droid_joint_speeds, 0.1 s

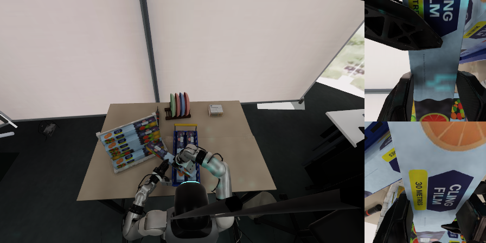R joints -132 -26 96 28 -47 -66 4, 291 60 164, 21 29 -94, -81 59 0, 38. L joints -3 44 3 -29 44 -18 -11, 297 105 156, 81 -58 -2, -1 1 -100, 40. Camera -87 48 1020, 62 -3 -79, -3 -100 2

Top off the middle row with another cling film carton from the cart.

[0.00, 0.00, 0.00, 0.00, 0.00, 0.00, 0.00, 0.65, 0.00, -0.01, 0.00, 0.01, 0.00, -0.02, 0.02, 0.66]
